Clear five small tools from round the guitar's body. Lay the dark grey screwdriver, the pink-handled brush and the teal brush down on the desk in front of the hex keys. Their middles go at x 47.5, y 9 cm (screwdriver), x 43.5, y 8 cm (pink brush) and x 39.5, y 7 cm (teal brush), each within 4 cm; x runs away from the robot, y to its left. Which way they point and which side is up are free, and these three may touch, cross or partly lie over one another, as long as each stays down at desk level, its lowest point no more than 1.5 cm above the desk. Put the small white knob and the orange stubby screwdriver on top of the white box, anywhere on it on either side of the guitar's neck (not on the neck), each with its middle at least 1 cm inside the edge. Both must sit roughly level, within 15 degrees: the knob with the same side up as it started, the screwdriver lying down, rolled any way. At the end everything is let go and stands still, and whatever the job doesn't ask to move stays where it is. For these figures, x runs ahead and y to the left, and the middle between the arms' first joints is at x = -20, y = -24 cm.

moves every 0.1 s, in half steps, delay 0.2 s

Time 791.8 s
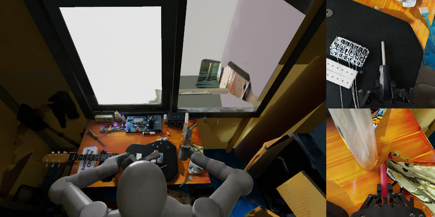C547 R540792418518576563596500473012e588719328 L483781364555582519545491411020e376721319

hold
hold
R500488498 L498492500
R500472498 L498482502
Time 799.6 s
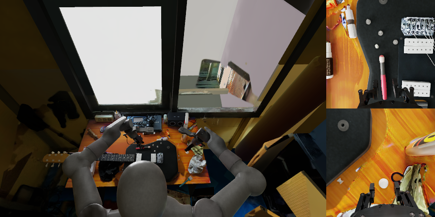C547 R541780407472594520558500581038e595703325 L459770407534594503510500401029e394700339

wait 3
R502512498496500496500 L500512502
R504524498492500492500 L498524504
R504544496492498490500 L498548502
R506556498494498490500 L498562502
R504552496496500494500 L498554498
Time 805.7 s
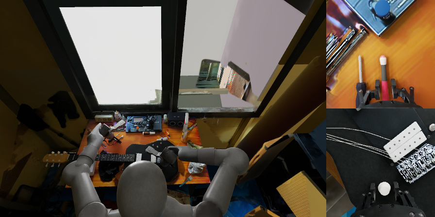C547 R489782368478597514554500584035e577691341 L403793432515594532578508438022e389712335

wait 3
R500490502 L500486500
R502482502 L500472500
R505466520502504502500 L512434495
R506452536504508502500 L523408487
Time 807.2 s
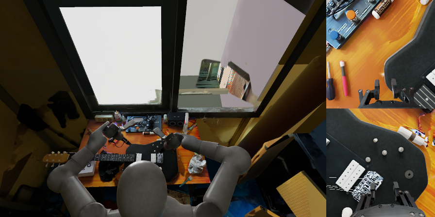C547 R496770405477591534579497561035e576687341 L438770407521594528574504432027e378704327

R521506605510526506500 L610500419498510500500
R521508605512526507500e473540517 L614502419498510498500
R521516601510526506500e469548519 L616500419498512498505e533480530
R519522599508526508500 L618500419498512498505e542464538
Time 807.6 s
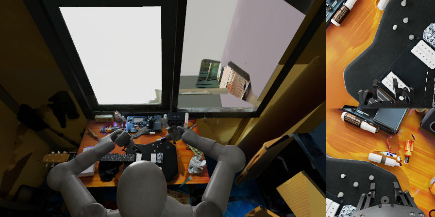C547 R501770428480587546589497545035e570692345 L461770390523594525570502429030e382701330

R518528589508522506505 L608498425500510500505
R516532577508520504505 L606500425500510500500
R513532559506516504500 L589500436500508500500
R510530545504512504500 L573500447500508500500
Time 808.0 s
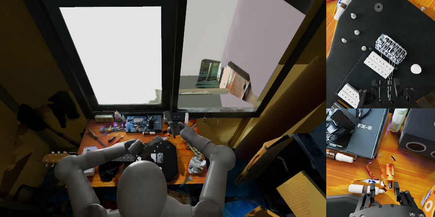C547 R504774444483583553595499532039e564698348 L480769376525594523566500425035e389698336

R507524528502508502500 L548500466e535478518
R503518514e484522503 L531500477e525478511
R502510506 L512500493
R500506500 L504502498
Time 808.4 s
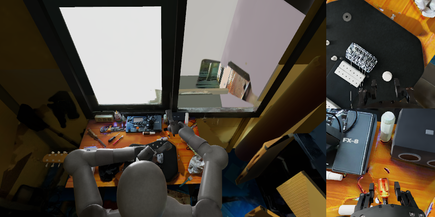C547 R505779451485582556597500526039e558703349 L492769368526594522564500423035e397695340

hold
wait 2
R500514500 L502512500
R500526500500496500500 L502524500
R498548498 L502546498
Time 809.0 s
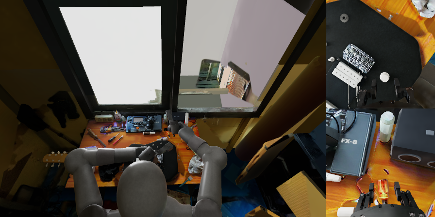C547 R505780451485582556597500526039e557705349 L492770368526594523564501423035e398696341

R502562498500496498500 L502560498
R500556496 L500552494
R502540498 L500538496
R502520500 L500520500
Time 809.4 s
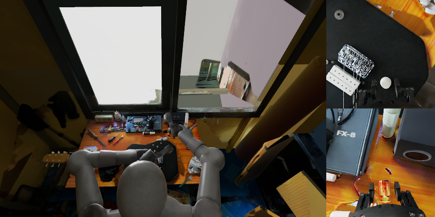C547 R505790451483582555596500529039e555708349 L492780368526594522563501423035e399700341

R502510500 L500510498
R502502500500500500461 L502504500498500498464
R500502500500500500461 L500502500498500498464
R500502500500500500475 L498502502500500500477
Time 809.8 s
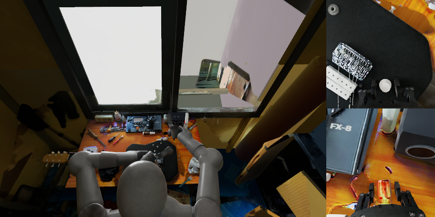C547 R505792451483582555596500529026e554710349 L492782368527594522563500423023e399702341

R500502500500500500480 L498500502500500500478
R500502500500500500480 L500500500500500500478
R500500500500500500480
R500492498 L498486500
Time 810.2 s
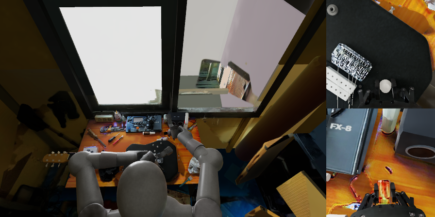C547 R505792451483582555596500529022e554710349 L492782368527594522563500423022e398702341

R500484498 L496470502
R498462500 L469442513502498500490
R496442502500498502490 L443424517502496500490
R486418495502490502490 L404436532502490500490
R481406487502486500490 L378456536502488500490
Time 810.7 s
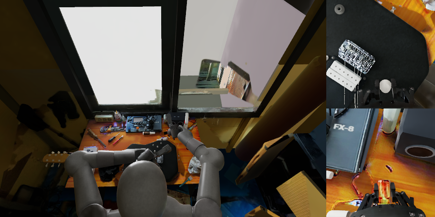C547 R504785450482582554595500531022e557705349 L483771370526594521565499424022e390697336

R463410476502476500490 L364478538502488500490
R450422466502468502490e526472493 L366488538502488498490
R442446455502462500490e522482493 L364498534500486500490
R436464451500458502490 L362500534500486500490e444494423
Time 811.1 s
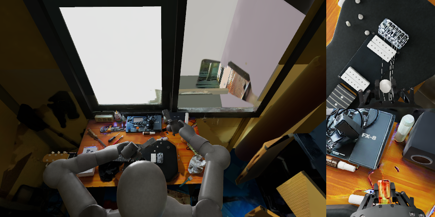C547 R497771444474582551589499546022e561699349 L460767377525594524570500428022e376695324

R434480447500456502490 L362498536500486498490e453490428
R438488449502458500490 L358498537500486500490
R436494447502458500490 L360500535500486500490
R432494447500456500490 L360500533498484500490
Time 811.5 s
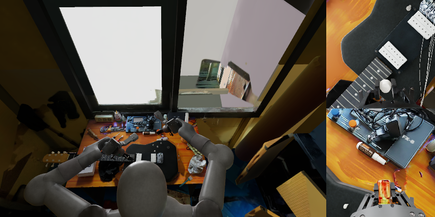C547 R482767432457582538567500574022e562695348 L428767385523594526576500435022e365695308

R434498447500456498490 L360498535500484500490
R436498451502456498490e474500509 L362496538502486500490
R436502451502458500490e472506509 L362500536500486500490
R432508449500460502490 L360500537500486500490
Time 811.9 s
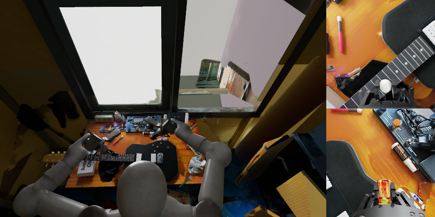C547 R470767422449582524542499591022e558693349 L403767391521594528581499442022e362694301

R444514453500464500490 L364506536500488500490
R452514462500468500490 L368510536500488502490
R463512472500474500490 L393514529500490502490
R471514479500480500490 L413516524500492502490
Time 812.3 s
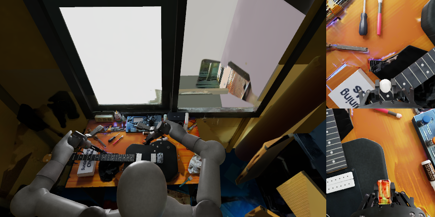C547 R458770412443582509516500599022e551694351 L375769398518594529586499449022e362693301

R483512487500488500490 L443516513500494500490
R488508491500494500490 L466514508
R494502498 L488508505
L498504502
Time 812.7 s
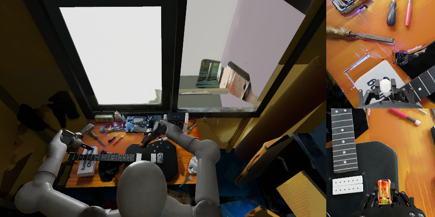C547 R453772408442582503505500600022e547695352 L361771401517594530588499453022e363693305

hold
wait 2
R498510502 L504510500
R498522502 L504522500
R498538500 L504536500
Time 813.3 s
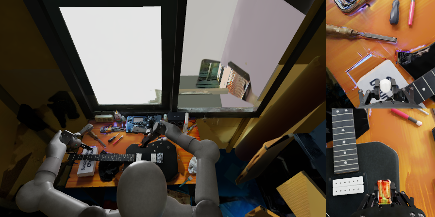C547 R453773408442582503505500600022e546696352 L361772402517594530588499453022e364694306

R500544500 L502542502
R500532500 L500530500
R502518500 L502514500
R500506502500500500516 L502504504500500500514
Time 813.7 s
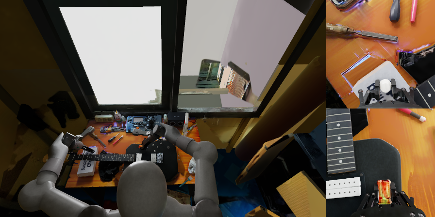C547 R453780408442582503505500600022e545699352 L362780401517594530588499452022e364696307

R500504502500500500516 L502500504500500500513
R500500500500500500513 L502498502502500500510
hold
hold
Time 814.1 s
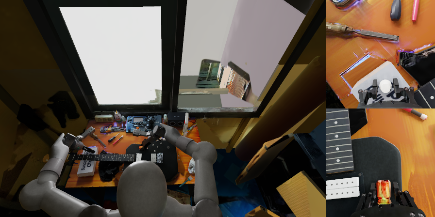C547 R453781408442582503505500600036e544700352 L362780401517594530588500453033e364696307

hold
hold
R502486500 L502486502
R502472500 L504474500
R514436501 L534456504500512500500
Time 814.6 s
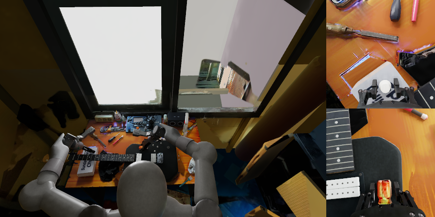C547 R453780408443582502505500600036e546697352 L362779402517594530588500453033e364695307

R526408499502502500500 L560446505502522500500
R566406499502506498500 L594456508504532500500
R596418493500508498500e601462473 L616472507504540498500
R623448490500510498500e614484461 L628488508504544498500
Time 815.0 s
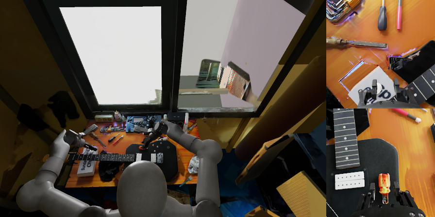C547 R460766407444583503507500600036e554692350 L373770402521593529581500441033e364693307

R627470486500510500500 L628496508506544500500e513512527
R633488484500510498500 L628500506504544500500e516516533
R635494486500512496500 L632500506504542496500
R635496486500512498500 L630500508504542498500
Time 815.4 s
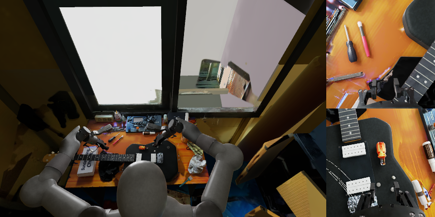C547 R487759404446584507514500599036e575688341 L399769404530592524558502419033e367692312

R637496486500510498500e581516432 L628500506504544498500
R637498486500510496500e573522429 L630500506504544498500
R631500484498512498500 L626502508504544500500
R629500484498512498500 L620502508504542500505e553518557
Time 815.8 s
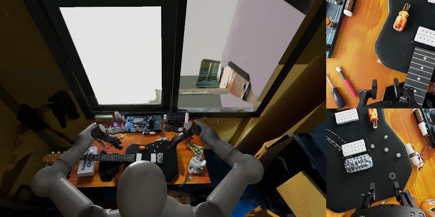C547 R515759402449585511521500598036e591688328 L426769406538591517530505405033e374694322

R627496488500512498500 L614502507504538500505e556520553
R605496491500508498500 L598502505502530498500
R584498492500508498500 L578500504502526498500
R554498497e515512473 L548500504502516500500
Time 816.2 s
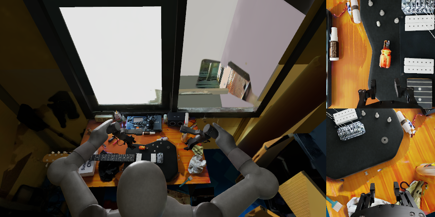C547 R542759398452586514529500596036e601690315 L450769407542590507501508400037e385695333

R536496498e509512482 L530500503502510500500
R514498499 L514500503
R506500500 L504502500
hold
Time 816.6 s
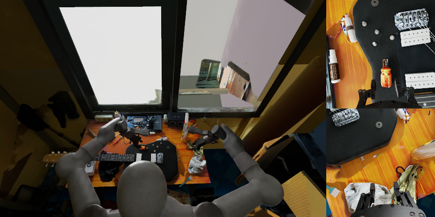C547 R549759398452587515530500595036e603691312 L456769408543590505494509401037e389696336

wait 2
L502512500
L502524498
L502544496
L502560496
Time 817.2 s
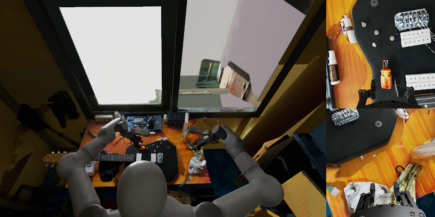C547 R549759398452587515530500595036e603691311 L456771408543590506494509401037e390697336

L500554496
L500538496
L500520500
L500510500
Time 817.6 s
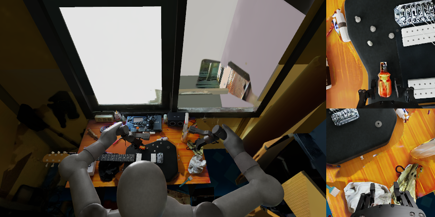C547 R549759398452587515530500595036e603691311 L456781407543590505494509401037e390701337

L500504500500498500462
L500504500500498500462
L500502498500500500475
L498502498500500502478
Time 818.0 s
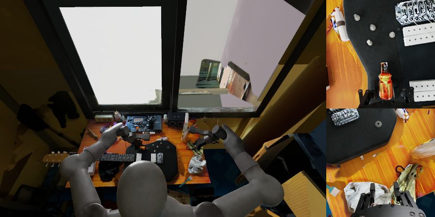C547 R549759398452587515530500595036e603691311 L456781407543590506495509401022e391702337

L498502498500498502478
L498502500500500500478
hold
hold
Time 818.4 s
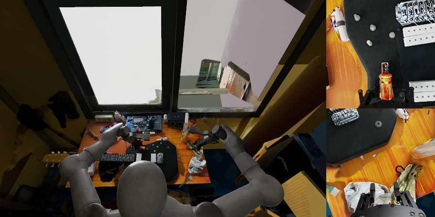C547 R549759398452587515530500595036e603691311 L457781407543590506495509401022e391702337

hold
L498488498
L496472498
L472444491500492500490
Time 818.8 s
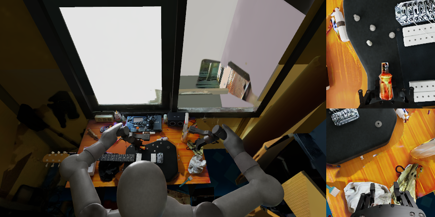C547 R549759398452587515530500595036e603691311 L456780407543590505495508401022e388700335

L451424484500486498490
L415432470500480498490
L392450457498476498490
L378472450498472498490
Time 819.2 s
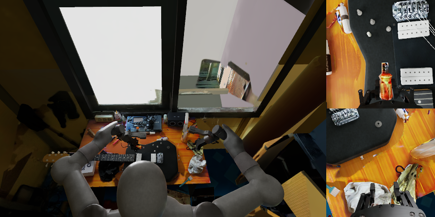C547 R549759398452587515530500595036e603691311 L446770402542590508504507400022e381697328

L378486450498470498490
L376494448498470498490
L376494450498470498490
L376496450498470498490e459516400
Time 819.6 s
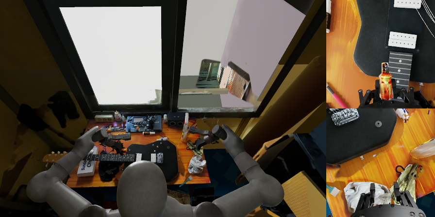C547 R549759398452587515530500595036e603691311 L420767392540590515525504403022e366695310

L376496448498470498490e467518402
L376496448498470498490
L376498448498470498490
L382502452498472498490
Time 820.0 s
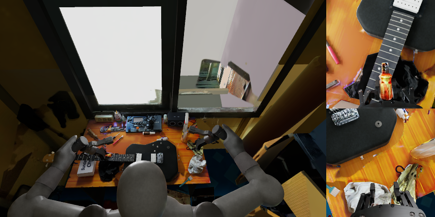C547 R549759398452587515530500595036e603691311 L394767381537591521546502411022e359697290

L382506454500472498490
L402510461500476500490
L420514466498482500490
L451510480500490498490
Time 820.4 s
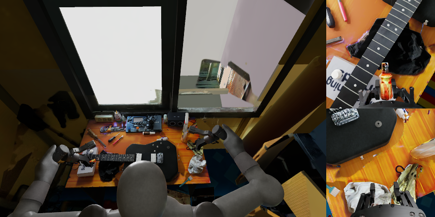C547 R549759398452587515530500595036e603691311 L370769371533591527562501422022e357698277

L469508489500492500490
L486502495
L494498500
L498498502
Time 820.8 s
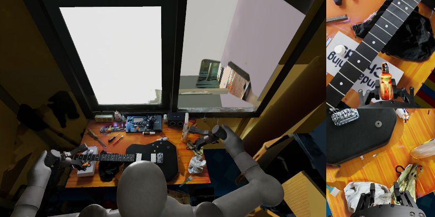C547 R549759398452587515530500595036e603691311 L364771368532591528566500425022e357698273

L498498502
hold
L500496502
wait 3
L502510502
L502522502
L504536498
L504544498
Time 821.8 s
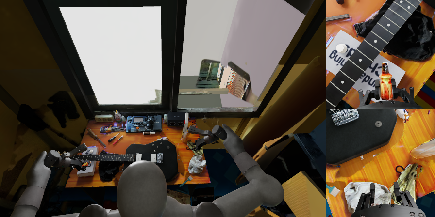C547 R549759398452587515530500595036e603691311 L363773368531591529567501426022e357698273

L502534498
L502520498
L502508500500500500514
L504504498500500498514
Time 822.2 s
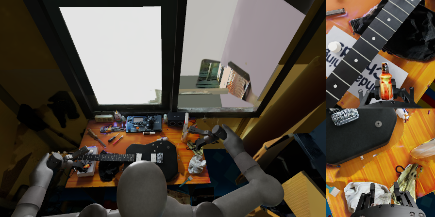C547 R549759398452587515530500595036e603691311 L363779368531591528567500426022e357698274

L504502498500502498512
L500504498
L500504498
L502504498
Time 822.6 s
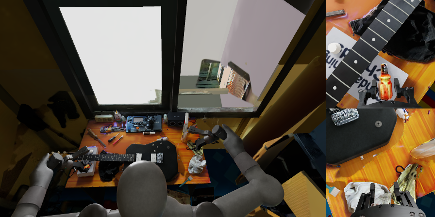C547 R549759398452587515530500595036e603691311 L363779368532590529567500425035e357698275

hold
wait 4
L504486500
L506470500
L542450500
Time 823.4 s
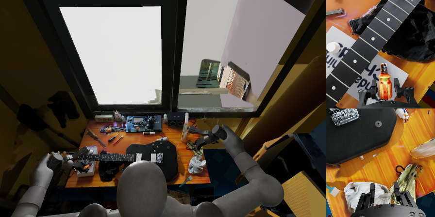C547 R549759398452587515530500595036e603691311 L364779368532591528566499425035e357698274

L576442498504500498500
L612454497506504496500
L630470494506506494500
L641486491504506494500
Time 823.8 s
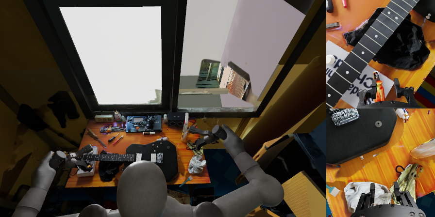C547 R549759398452587515530500595036e603691311 L378770367533590529566499425035e357698271

L639494491504506496500
L643498487504508496500
L645498487502506496500
L643500487502506496500
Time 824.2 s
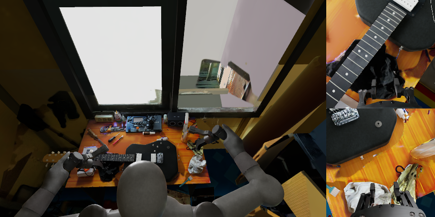C547 R549759398452587515530500595036e603691311 L408768366538587531563500423035e357698273

L643500487504508496500
L641502485502508496500
L643500485502508496500e516530591
L643500487504508496500e525544601
